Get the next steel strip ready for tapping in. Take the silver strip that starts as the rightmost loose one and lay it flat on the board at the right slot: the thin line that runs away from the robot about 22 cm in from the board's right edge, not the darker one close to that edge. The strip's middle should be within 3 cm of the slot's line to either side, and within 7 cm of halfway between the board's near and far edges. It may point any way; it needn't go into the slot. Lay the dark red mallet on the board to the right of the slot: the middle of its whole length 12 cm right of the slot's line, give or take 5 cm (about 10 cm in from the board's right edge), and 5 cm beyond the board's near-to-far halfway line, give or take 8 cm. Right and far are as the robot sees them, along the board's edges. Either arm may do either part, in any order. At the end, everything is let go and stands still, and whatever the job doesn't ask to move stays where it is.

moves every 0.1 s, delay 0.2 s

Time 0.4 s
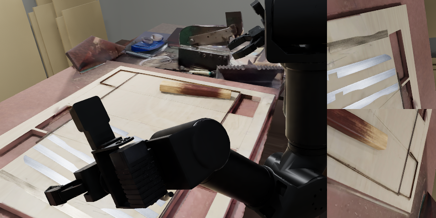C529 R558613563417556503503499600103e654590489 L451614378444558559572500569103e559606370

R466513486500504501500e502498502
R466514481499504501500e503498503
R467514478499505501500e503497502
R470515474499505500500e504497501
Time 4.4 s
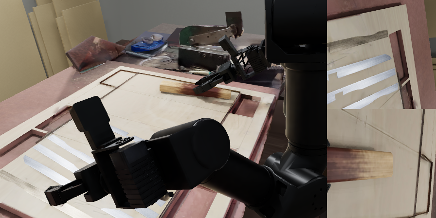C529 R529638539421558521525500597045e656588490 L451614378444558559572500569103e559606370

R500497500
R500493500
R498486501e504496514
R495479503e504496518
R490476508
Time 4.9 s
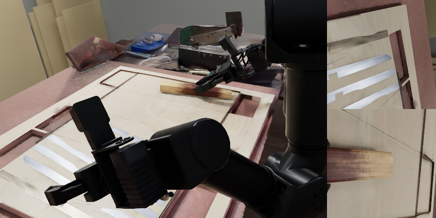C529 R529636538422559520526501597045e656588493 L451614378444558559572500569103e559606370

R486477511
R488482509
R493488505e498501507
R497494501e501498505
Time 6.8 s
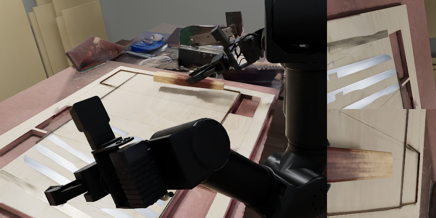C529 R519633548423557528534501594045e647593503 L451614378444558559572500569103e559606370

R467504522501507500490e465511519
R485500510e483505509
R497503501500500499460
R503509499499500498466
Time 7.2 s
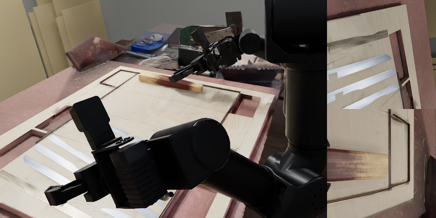C529 R505634557425555537544500590035e634599510 L451614378444558559572500569103e559606370

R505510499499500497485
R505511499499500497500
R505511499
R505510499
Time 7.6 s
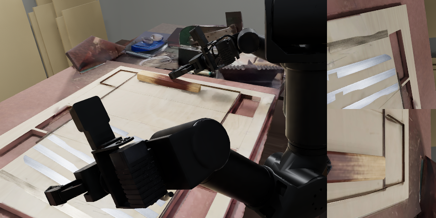C529 R505633558425555537544500590000e633599511 L451614378444558559572500569103e559606370

R505510499
R505510499
R505504499499500497540
R505498499499500497540
R503494498499499499540
R500490500500500500540
R500491500500500500540
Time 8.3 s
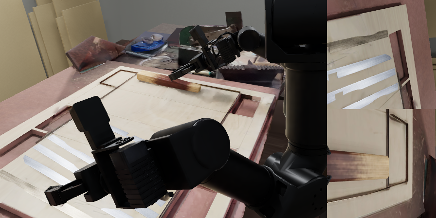C529 R506632557426557536544500590037e632599511 L451614378444558559572500569103e559606370

R499491500500500500540
R500496501500500500540
R500498501500500500529
R500500500500500500517
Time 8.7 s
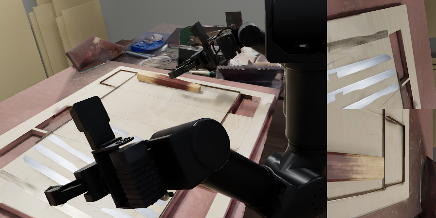C529 R506630557426557536544500590086e632599512 L451614378444558559572500569103e559606370

R500500500500500500507
hold
hold
hold
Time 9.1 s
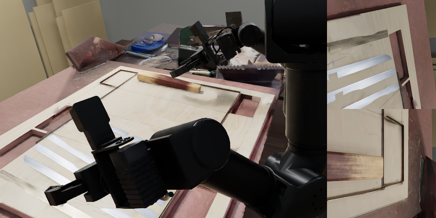C529 R506630557427558536544500590104e631600511 L451614378444558559572500569103e559606370

R496509503500501500500e497501499
R489526508500503500500e491504497
R488534506499503500500e489505497
R493521500e494503498
R498507499
hold
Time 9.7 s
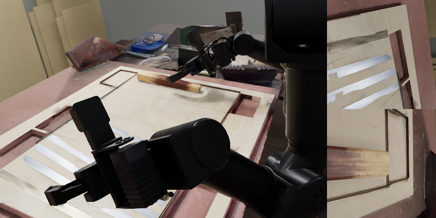C529 R502638560427557538547500588104e629600511 L451614378444558559572500569103e559606370

hold
hold
R500501500500500499460
R500501500500500500460
R500500500500500500460
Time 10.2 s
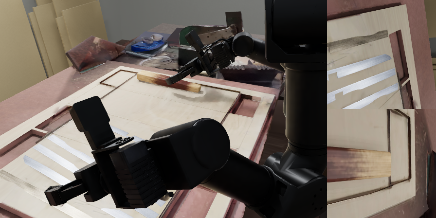C529 R502638560427557538547500588093e629601511 L451614378444558559572500569103e559606370

R501502499500500499460
R501501499500500499460
R500499500500500500460
R500499500500500501460
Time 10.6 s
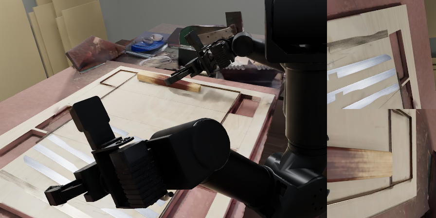C529 R502639560428558538547500588046e629601511 L451614378444558559572500569103e559606370

R500499500500500501460
R500499501500500500460
R500499501500500500460
R500496501
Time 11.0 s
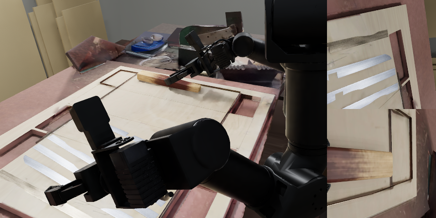C529 R502639559428558538547500588045e629601511 L451614378444558559572500569103e559606370

R500492501
R500485500
R499479501
R500477500
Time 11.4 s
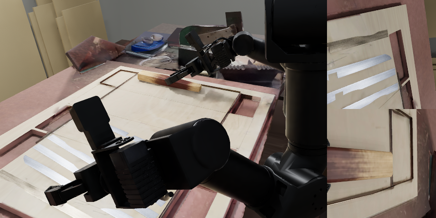C529 R503637559428558538547500588045e629601511 L451614378444558559572500569103e559606370

R502478499
R501486500
R499493501e501498505
R499497501
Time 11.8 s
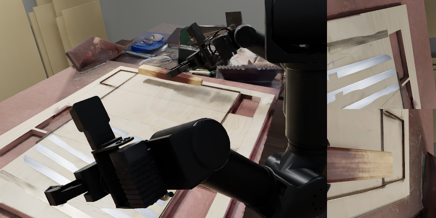C529 R504630559428558538547500588045e628601511 L451614378444558559572500569103e559606370

R499498501
hold
hold
hold
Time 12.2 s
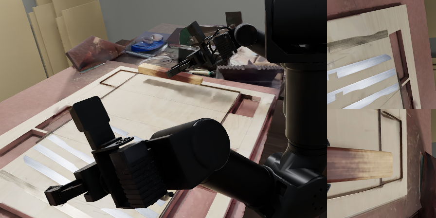C529 R503630559427557538547500588045e630600512 L451614378444558559572500569103e559606370

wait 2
R502506500e504499499
R505519498500497500490e512497497
R508525495500496499490e514496496
R507517496e509498498
R502505497
hold
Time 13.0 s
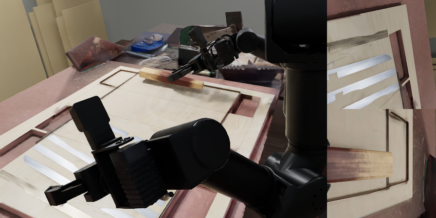C529 R505636558427558536544500590045e632599511 L451614378444558559572500569103e559606370

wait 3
R500503500
R500506500
R501508500
R501507500
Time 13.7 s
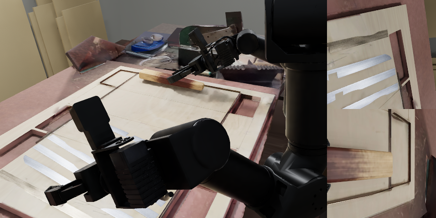C529 R505637558426557536544500590045e632599511 L451614378444558559572500569103e559606370

R501504500
R501503500
R500502500500500500531
R500502500500500500531
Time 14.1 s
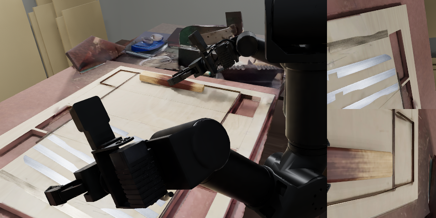C529 R505638558426557536544500590046e633599511 L451614378444558559572500569103e559606370

R501502500500500500529
R502503499499500499514
R502503499
hold
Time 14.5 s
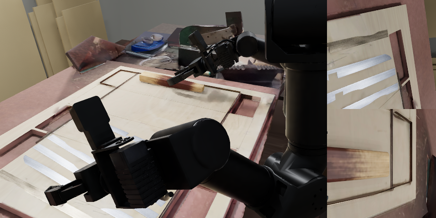C529 R505639558426557536544500590075e633599511 L451614378444558559572500569103e559606370

hold
hold
R500490500
R500480500
R500465504
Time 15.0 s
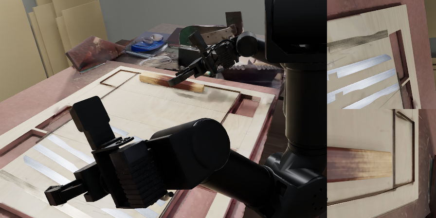C529 R506638557427558535544500590076e632599511 L451614378444558559572500569103e559606370

R503458506
R512454518
R520455528
R527459537
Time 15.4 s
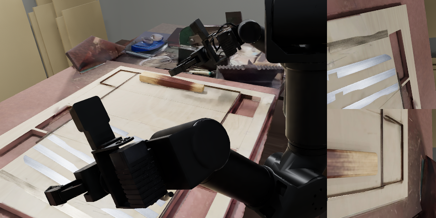C529 R508624559426558534543501590076e631598514 L451614378444558559572500569103e559606370

R529461539e513485522
R519477526e511489515
R508492512
hold
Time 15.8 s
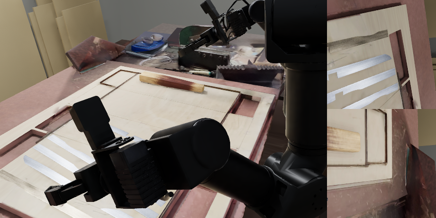C529 R517610572426557536544501590076e633595520 L451614378444558559572500569103e559606370

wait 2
L499500501e500500500
L496499505500500501500e500500500
L491498510500500502500e499500500
L488498516501500503500e499500500
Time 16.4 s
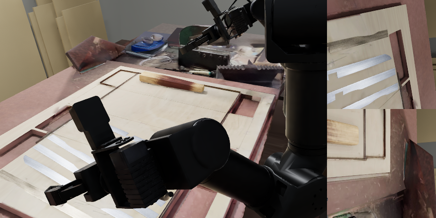C529 R518610572426558536544500590076e634595521 L450613379443557559572500570103e559606370

L485497521501500505500e498500501
L483497525501500505500e498500501
L482497531502500505500e497500500
L482496535502500505500e497500500
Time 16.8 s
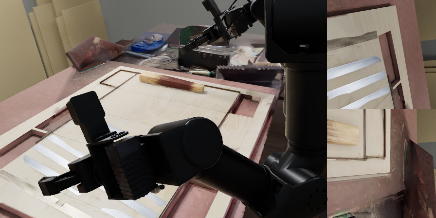C529 R518610572426558536544500590076e634595521 L444612386439553559571504570103e558606370

L483497539502500504500e496500500
L484497543503500504500e496500500
L486497546503500504500e497500500
L489500548503499503500e497500501
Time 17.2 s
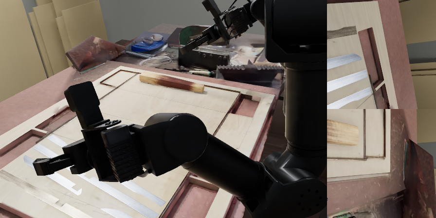C529 R518610572427558536544500590076e634595521 L435611403434545560569506572103e557606370

L493501551503499503500e498500501
L498503552503499502500e498500501
L503506551503498500500e498500500
L507509551503498499500e498500500
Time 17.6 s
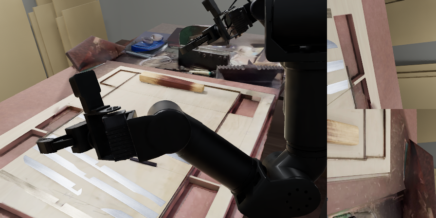C529 R518610572427558536544500590076e634595521 L432611420431540560567505574103e556606371

L512511550502499498500e498500500
L517515548501499497500e498500500
L520516545500499496500e498500500
L524517542499499496500e499500501
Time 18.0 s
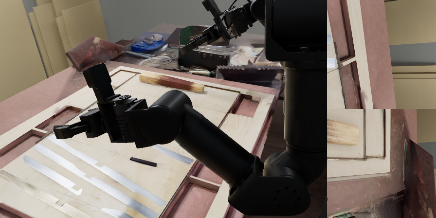C529 R518610572427558536544500590076e634595521 L437616442429541557563501578103e556606371

L526517538499499496500e499500501
L530518535498499495500e499500500
L531519530497499495500e499500500
L531517528497500496500e500500500
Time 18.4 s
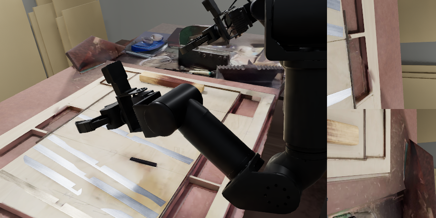C529 R518610572427558536544500590076e634595521 L447624456430547554560498580103e556606371

L530517523496500496500e500500500
L529516519496500496500e500500500
L526512515497500497500e500500499
L523510512497500498500e500500499
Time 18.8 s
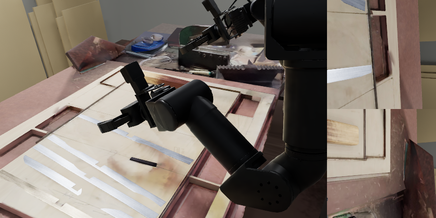C529 R518610572427558536544500590076e634595521 L457630464432553551559499581103e556606371

L519509509497500498500e500500499
L515507506e500500499
L508503503e500500499
L504502501e500500500
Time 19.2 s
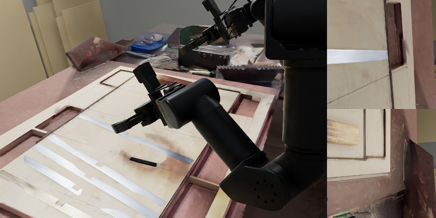C529 R518610572427558536544500590076e634595521 L465634467433556549559500581103e556606371

L502501501
hold
hold
hold
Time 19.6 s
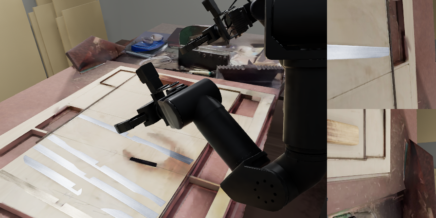C529 R518610572427558536544500590076e634595521 L466634468433556549559500581103e556606370

L499502500499500499494
L498503499499500499494
L495502499500499500488
L496501499500499501488
L497502500500499500488e492498494
L498504500500500500488e491498493
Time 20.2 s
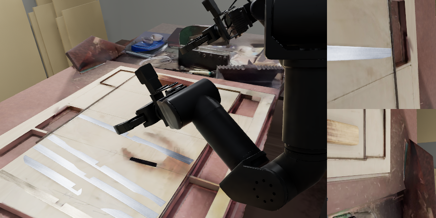C529 R518610572427558536544500590076e634595521 L465635467433557548558500581092e555606370

L495504499500500501488
L497503500500500500488
L499503500500500500488
L498503500500500500488
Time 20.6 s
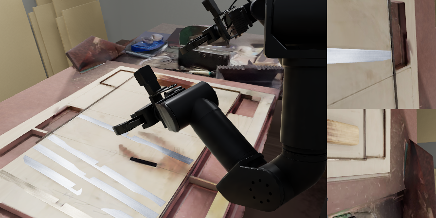C529 R518610572427558536544500590076e634595521 L464637467433557548558500582077e553606369

L499504500500500500488e493498496
L499505500500500500488e493498495
L498505499499500500488
L499504500499500500488
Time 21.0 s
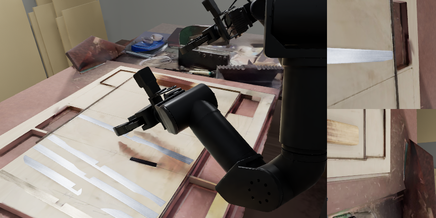C529 R518610572427558536544500590076e634595521 L464638467433557548558500582062e553606368

L499503501500500500488
L499504501500500500488
L500504500500500500491
L500504500500500500494
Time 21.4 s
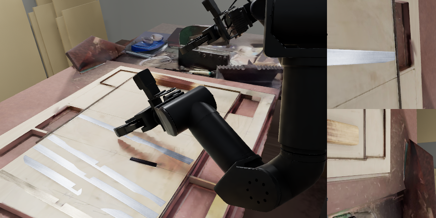C529 R518610572427558536544500590076e634595521 L463640467433557547557500582046e552605368

L500505500e495498495
L501505500e494498495
L500505500
L500507499
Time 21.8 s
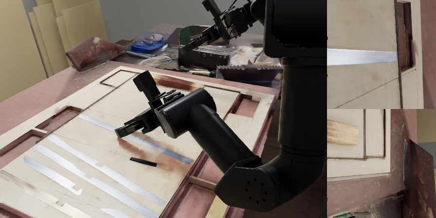C529 R518610572427558536544500590076e634595521 L464640467432557547557500582041e552605367

L500508499
L500500500500500500500
L500500500
hold
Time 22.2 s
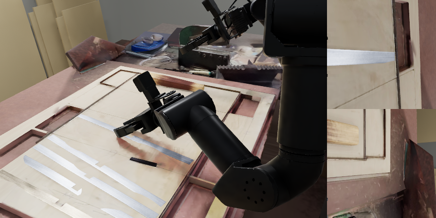C529 R518610572427558536544500590076e634595521 L463640468432556548557500582041e551605366

hold
L500501500500500500494
L500501500500500500494
L500501500500500500488
L500501500500500500488
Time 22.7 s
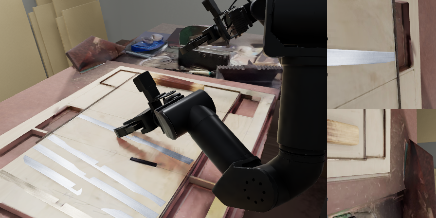C529 R518610572427558536544500590076e634595521 L463640468432555547557500582037e551605366

L501501500500500500488
L501501500500500500488
L501501500500500499488
L501502500500500499490
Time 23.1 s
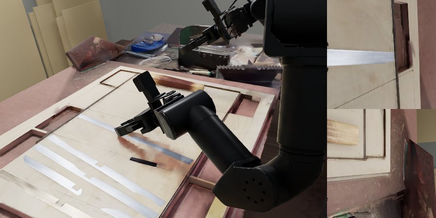C529 R518610572427558536544500590076e634595521 L462640468431555547557500582023e551605366

L501502500500500500494
L501501500500500500494
L502499500500501500494
L501496500499501500504
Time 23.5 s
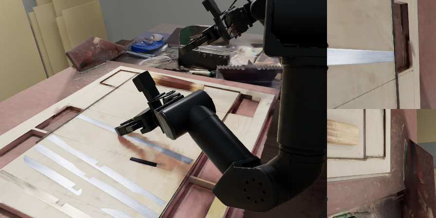C529 R518610572427558536544500590076e634595521 L462640468431555547557500582023e551605367

L501488501
L500481502
L499472508
L500468512
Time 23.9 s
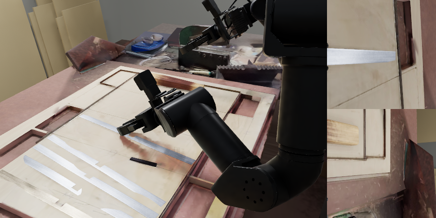C529 R518610572427558536544500590076e634595521 L465639468433558547558500581023e550605368

L503467519503499502500
L505468522503499502500
L504479516e491501512
L499487508e491499503
